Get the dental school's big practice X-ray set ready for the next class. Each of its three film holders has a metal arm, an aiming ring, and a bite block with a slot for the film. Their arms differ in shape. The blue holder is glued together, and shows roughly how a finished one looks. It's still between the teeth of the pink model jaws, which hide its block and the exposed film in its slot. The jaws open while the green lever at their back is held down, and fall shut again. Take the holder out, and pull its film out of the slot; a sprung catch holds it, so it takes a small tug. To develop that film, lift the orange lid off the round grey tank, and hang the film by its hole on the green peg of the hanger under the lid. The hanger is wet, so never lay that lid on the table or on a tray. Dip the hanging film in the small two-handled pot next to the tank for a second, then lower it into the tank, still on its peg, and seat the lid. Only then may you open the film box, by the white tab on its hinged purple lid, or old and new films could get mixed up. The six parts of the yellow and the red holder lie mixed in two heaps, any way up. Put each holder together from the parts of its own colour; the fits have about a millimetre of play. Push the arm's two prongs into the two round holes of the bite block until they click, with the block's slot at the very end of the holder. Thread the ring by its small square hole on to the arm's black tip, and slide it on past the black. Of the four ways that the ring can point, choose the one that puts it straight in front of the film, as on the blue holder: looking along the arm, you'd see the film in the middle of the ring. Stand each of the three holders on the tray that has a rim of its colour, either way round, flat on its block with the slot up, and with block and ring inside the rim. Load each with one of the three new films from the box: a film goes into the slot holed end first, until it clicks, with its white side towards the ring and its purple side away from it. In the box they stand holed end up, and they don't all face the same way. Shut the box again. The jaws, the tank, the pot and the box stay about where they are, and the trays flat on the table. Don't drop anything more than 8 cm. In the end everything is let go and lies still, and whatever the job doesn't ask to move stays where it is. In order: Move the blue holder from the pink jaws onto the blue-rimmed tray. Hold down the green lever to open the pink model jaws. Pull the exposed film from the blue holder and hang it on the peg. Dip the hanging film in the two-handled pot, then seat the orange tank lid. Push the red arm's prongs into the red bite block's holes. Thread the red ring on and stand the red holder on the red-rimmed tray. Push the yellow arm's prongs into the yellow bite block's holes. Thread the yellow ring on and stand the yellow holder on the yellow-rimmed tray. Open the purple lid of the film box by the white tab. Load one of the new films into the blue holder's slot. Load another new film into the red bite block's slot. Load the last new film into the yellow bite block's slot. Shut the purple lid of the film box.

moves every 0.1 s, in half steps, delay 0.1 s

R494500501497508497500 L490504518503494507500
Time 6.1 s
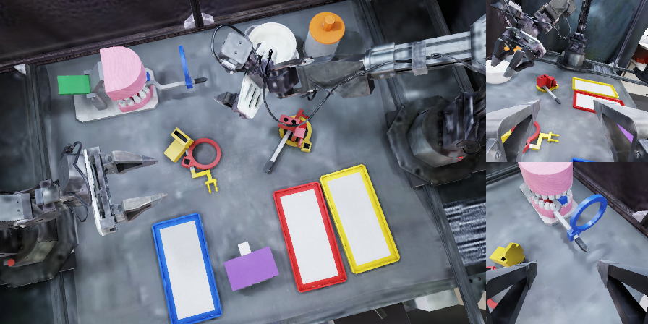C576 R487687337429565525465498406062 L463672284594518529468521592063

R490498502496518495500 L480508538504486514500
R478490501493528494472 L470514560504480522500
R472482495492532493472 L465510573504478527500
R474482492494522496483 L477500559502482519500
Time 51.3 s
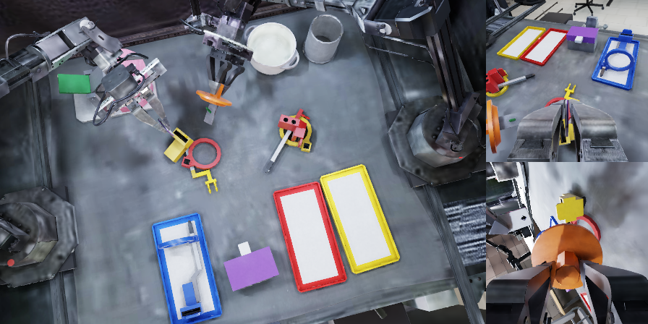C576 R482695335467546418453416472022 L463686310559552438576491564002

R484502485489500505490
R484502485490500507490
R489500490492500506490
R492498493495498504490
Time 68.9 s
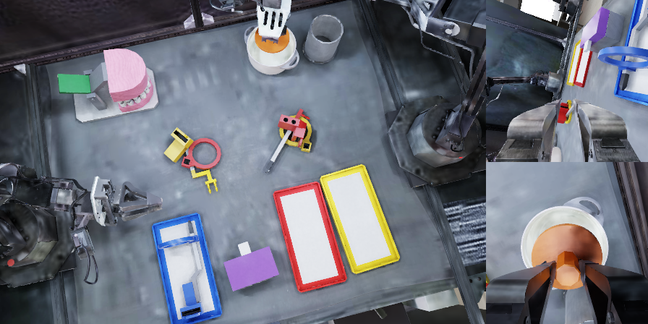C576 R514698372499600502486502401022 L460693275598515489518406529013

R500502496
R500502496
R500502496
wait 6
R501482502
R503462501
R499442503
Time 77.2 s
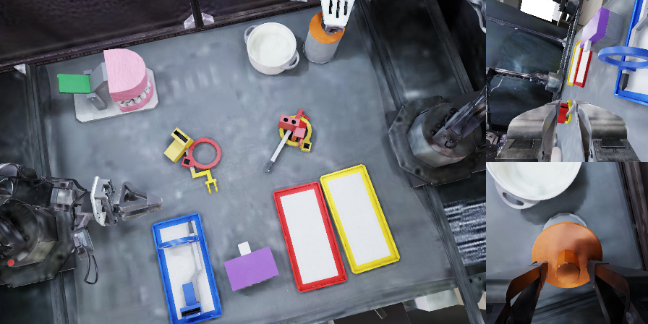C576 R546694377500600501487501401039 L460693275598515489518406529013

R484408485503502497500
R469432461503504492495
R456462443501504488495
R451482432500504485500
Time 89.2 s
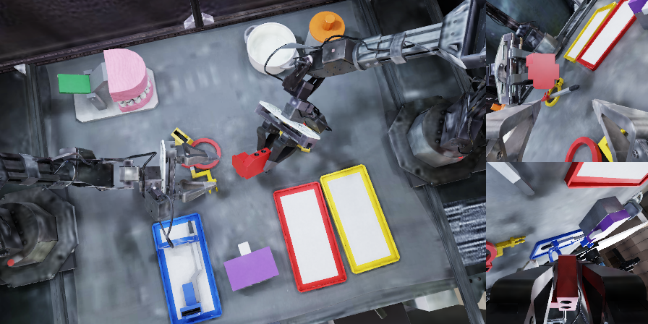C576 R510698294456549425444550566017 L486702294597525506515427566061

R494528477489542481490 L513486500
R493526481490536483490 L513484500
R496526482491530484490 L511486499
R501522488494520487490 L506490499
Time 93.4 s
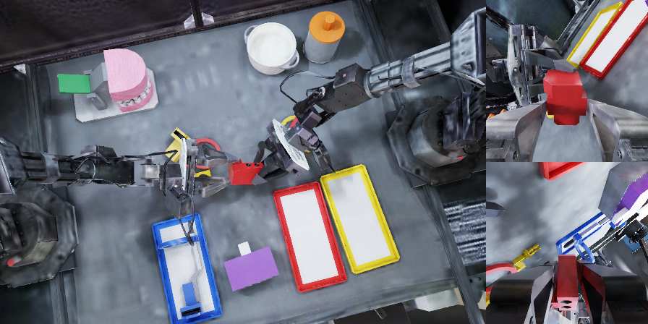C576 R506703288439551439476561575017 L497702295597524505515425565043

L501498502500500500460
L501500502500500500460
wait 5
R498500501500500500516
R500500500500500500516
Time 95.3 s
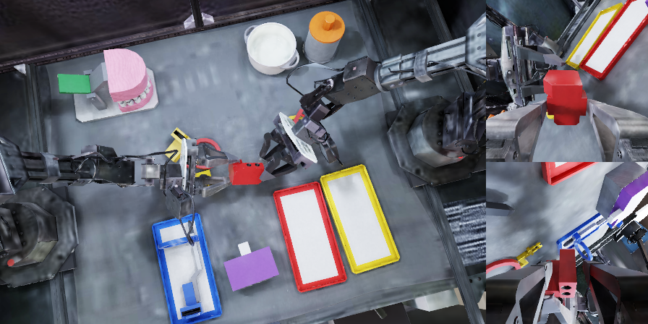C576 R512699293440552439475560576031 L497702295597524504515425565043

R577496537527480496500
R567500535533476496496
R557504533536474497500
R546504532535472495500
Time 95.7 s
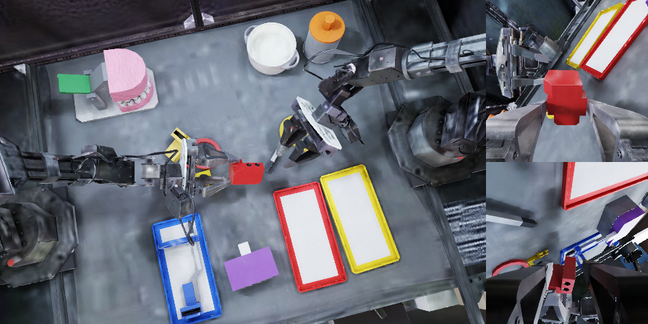C576 R523699299449564442467547582028 L497702295597524504515426565043

R537502532535472495500
R528500533536474497500
R520496535537474499500
R518496534537474499500
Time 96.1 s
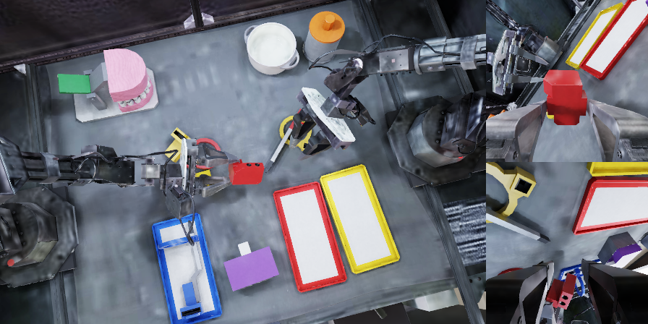C576 R529700304461577450455532584027 L497702295597524504515426565043

R514496531537472499500
R511496528539472498500
R508496527538472496500
R505496526537472499500
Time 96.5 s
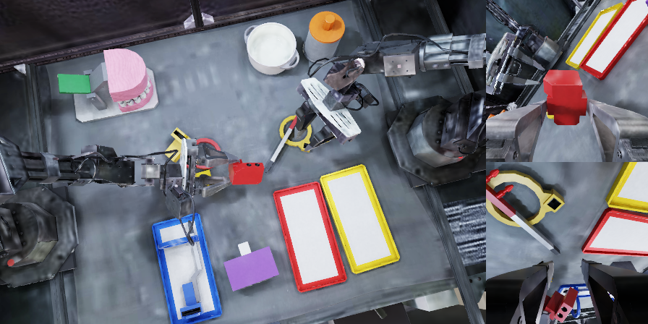C576 R532700309470588462443516581027 L497702295597524504515426565043

R504498527537472499500
R499498527537470499500
R496496526537470499500
R495500527538472496500
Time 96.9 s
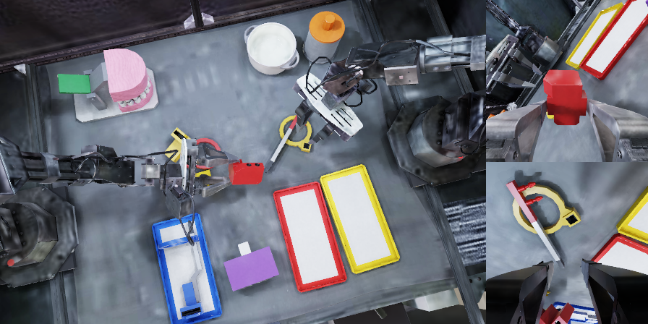C576 R533700314477595477431501572027 L497702295597524504515426565043

R493504528538472496500
R490510527538470496500
R488514526538470496500
R483520525534474498500
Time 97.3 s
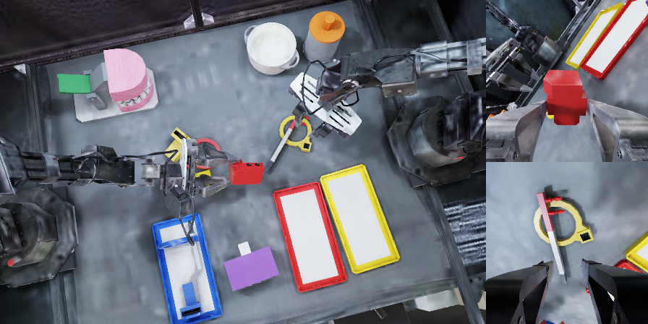C576 R533701318483598494420490560027 L497702295597524504515426565043

R481522522530476497500
R482518519524482500500
R484516512515486500500
R486514509509490500500
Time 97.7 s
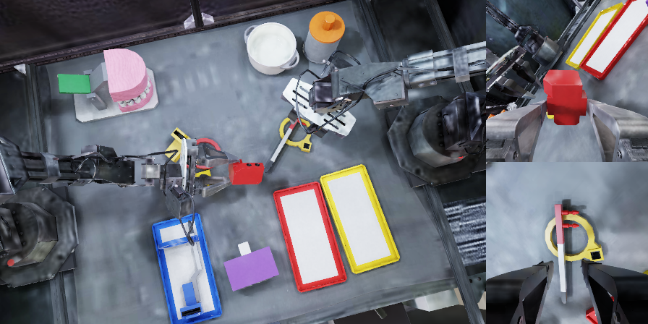C576 R531705321485599506415484550027 L497702295597524504515426565043

R488514508507492501500
R489514505507494501500
R491516504507494501500
R494516505504494500500
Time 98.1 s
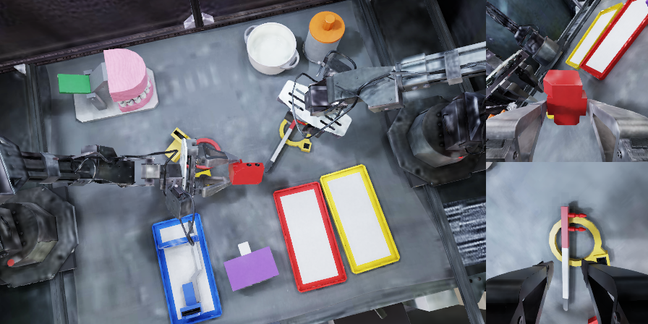C576 R529707322484598509414482548027 L497702295597524504515426565043

R497512503504494498500
R501508502
R502504504
hold
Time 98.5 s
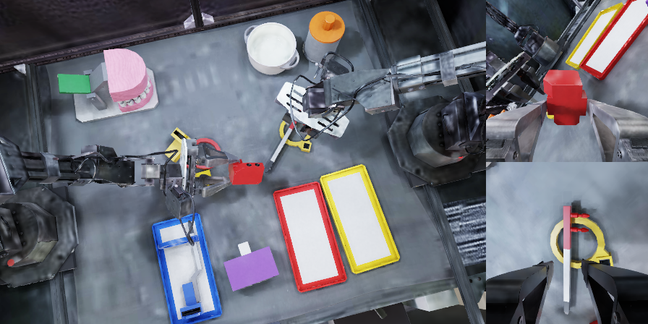C576 R529708322485598509414482547027 L497702295597524504515426565043

hold
hold
hold
hold
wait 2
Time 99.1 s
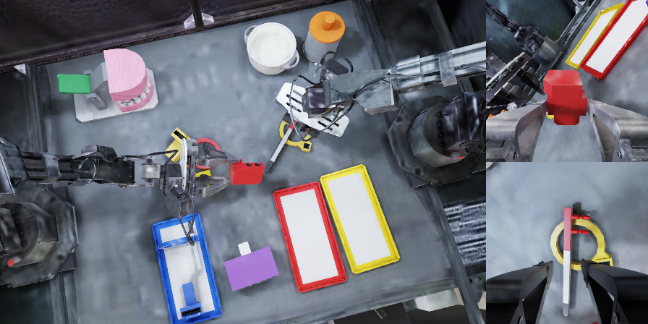C576 R529708322485598510413482546027 L497702295597524504515426565043

R496516502
R495530503499502498500
R493538503
R494538505
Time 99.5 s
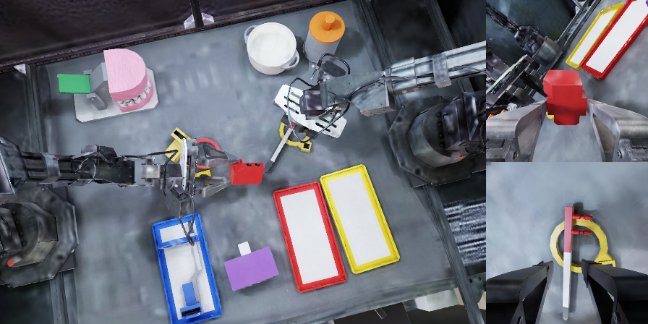C576 R528712322485598510412483545027 L497702295597524504515426565043

R496534506499504498500
R497528508
R499522507
R500520509
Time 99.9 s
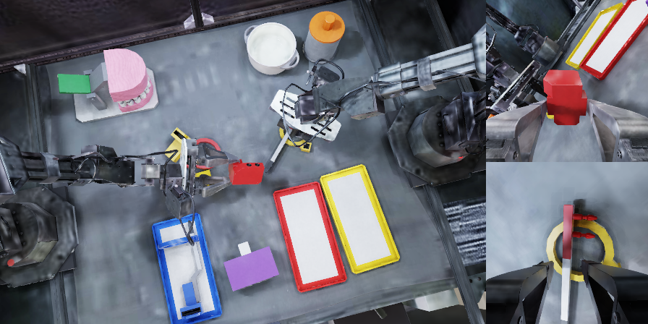C576 R527717322486599509412484545027 L497702295597524504515426565043

R499512507
R502506508
R503502507
R503500505
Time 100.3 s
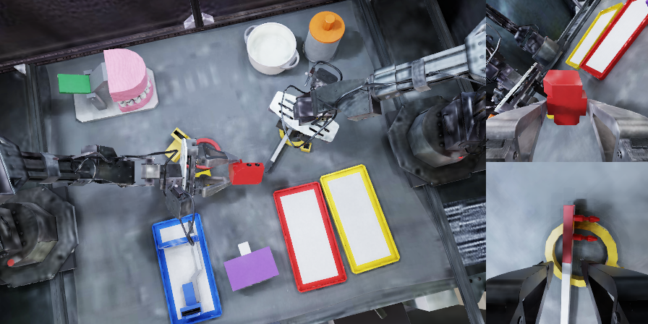C576 R527718322486599509412484545027 L497702295597524504515426565043

R501500506
R501500506
R503500505
hold
R501500502497502499472
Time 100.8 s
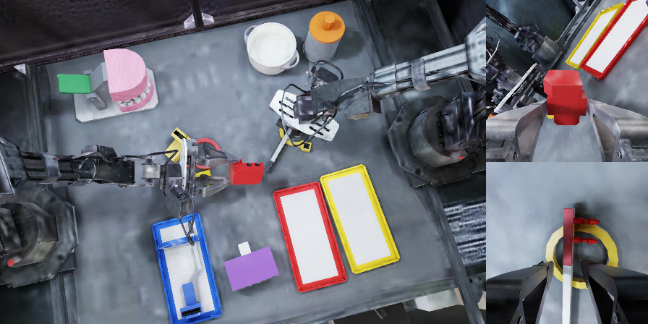C576 R527719323487599509413484546027 L497702295597524504515426565043

R498498501498502501472
R500500500500500500485
R497498499500500500491
R497498499500498500491
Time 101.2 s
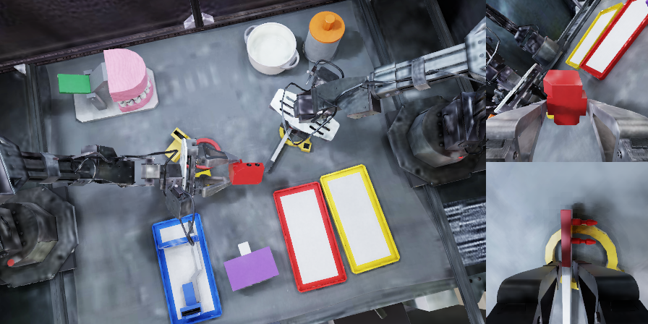C576 R527719323487599509413484547010 L497702295597524504515425565043

R499500498500500500491
R497486499
R499474498
R497454499
R493440499
R490432498
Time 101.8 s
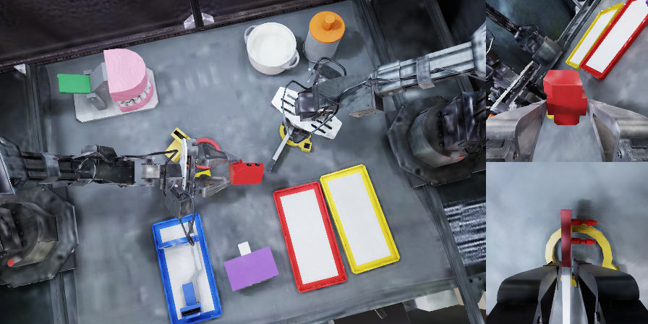C576 R528714323489599509413486548010 L497702295597524504515425565043

R492428497
R492448497
R493470499
R490484498
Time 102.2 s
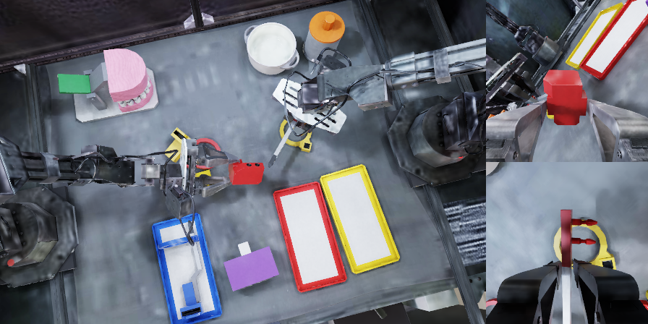C576 R528707323489599509413486548010 L497702295597524504515425565043

R492488497
R490488498
R493488499
R493492499
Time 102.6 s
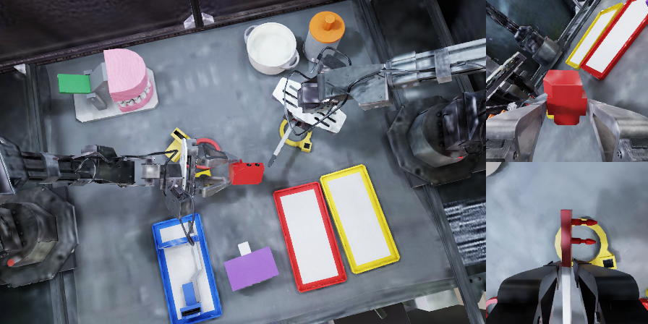C576 R528706323488599509413485548010 L497702295597524504515425565043

R495496498
R497498499
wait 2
R521502493497494499491 L488478499504504498490
R540502486495488498491 L479458498508506498490
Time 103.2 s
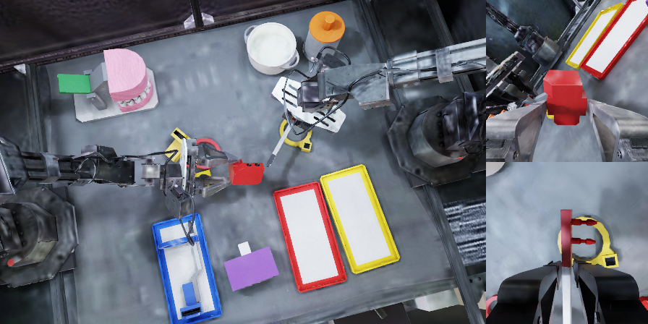C576 R527705323487599509413484547010 L497701294597524503516425564043

R555508475489478496491 L460440505518512496490
R557512467485472496491 L448436511524518495490
R543512474488480497491 L455454512519514498490
R537514474486478498491 L460460514522518496490
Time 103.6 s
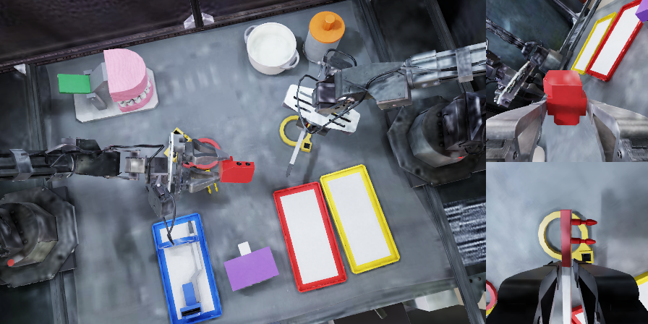C576 R535705318486599500406487533010 L490691296598521498519417552043

R536514468484470499491 L459462512527522496490
R534514464481466502491 L459464521531526495490
R529512462482466504491 L463468526532526494490
R521508464482466508491 L476474529534526493490
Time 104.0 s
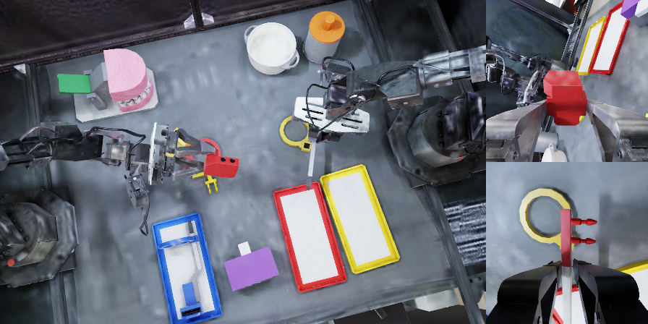C576 R539706312486598487402487511010 L483686297597520486524409534043

R516506464483466510491 L484476532537528494490
R511504466482468513491 L491482537537528494490
R507502468483468515491 L494492540537528494490
R499500470484470518491 L502500543535526495490
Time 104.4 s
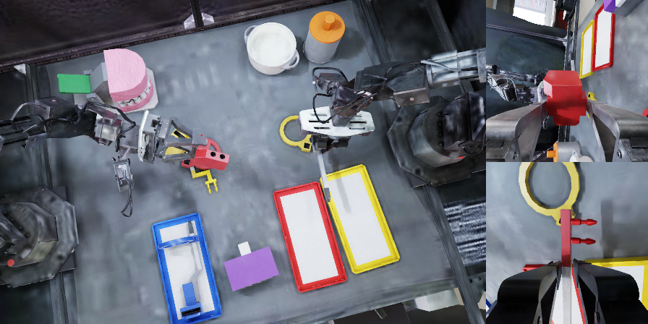C576 R540705305481595474403478488010 L481682302594521474524403508043

R497498470485470520491 L508504542535526495490
R495498474488472521491 L515508546535526495490
R489494476489474523491 L519512551535526495490
R486494480489476525491 L524516553535526495490
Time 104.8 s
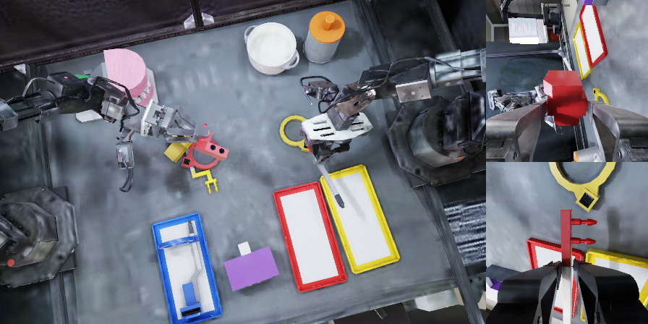C576 R538703300475589463413462469010 L483684308589526463521404483043

R483492482490476527491 L529520553535526495490
R480490485491476528491 L536524554535526495490
R477490489494478529491 L542526558537526494490
R475492494496480530491 L549528559537526494490
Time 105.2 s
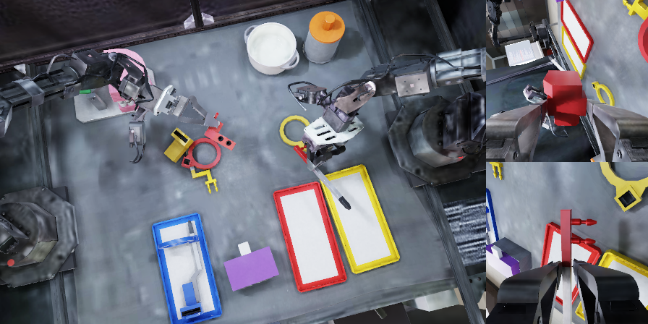C576 R533700296465582454430445455010 L489688315583532454513409460043

R472492497499482531491 L555530556535526495490
R470494501501484530491 L561530551535524495490
R469496503501486530491 L567530546535524495490
R480502505500494520491 L552516531524518495490
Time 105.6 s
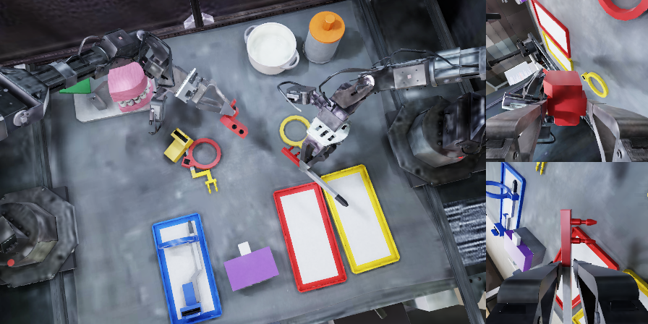C576 R528696295455573449452432444010 L497695325576541449504420441043

R478502510501496522491 L553514524520516495490
R473500513505492526491 L560514525522516494490
R480504514503496516491 L547508520517510494490
R477504517504498518491 L543496502511508495490
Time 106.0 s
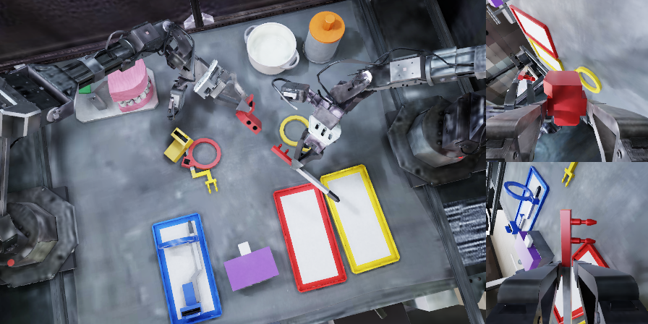C576 R523694296447567449467428439010 L505700328571546447497426432043

R469502523510494526491 L542490492506508495490
R465504529511496528491 L533486491505506496490
R469508532510500522491 L522484494
R474510530508502516491 L512484501
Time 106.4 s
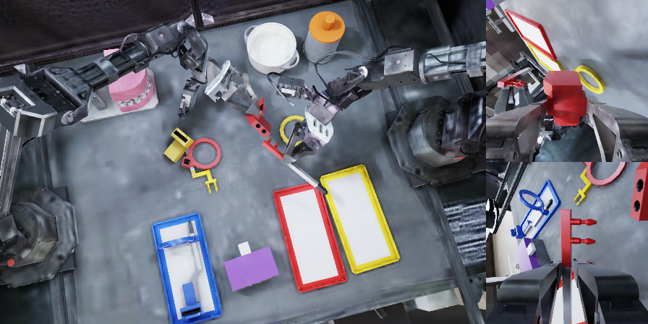C576 R518693299438561451484429432010 L509701326569546444492428431043

R482510524505502511491 L510484507
R488512521501502506491 L508484507
R492514521500504504491 L508484507
R494516520 L507486506
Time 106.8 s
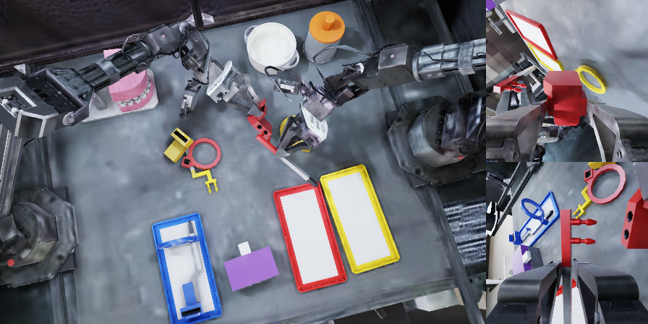C576 R515693302434558452491431428010 L510700326569546445492428431043

R496516520499504503491 L504488505
R498518519 L503492503
R499518516498504501491 L501496502
R502516510 L501496502
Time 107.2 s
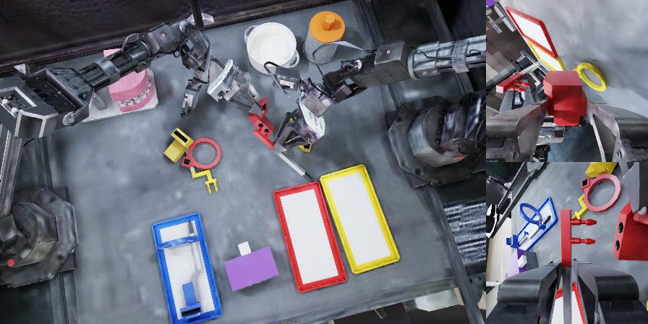C576 R514694305432557454493432427010 L510700326570546445493428431043

R503512505 L500496500
R505512502496502495491
R506512504497502495491
R506512504497502495491
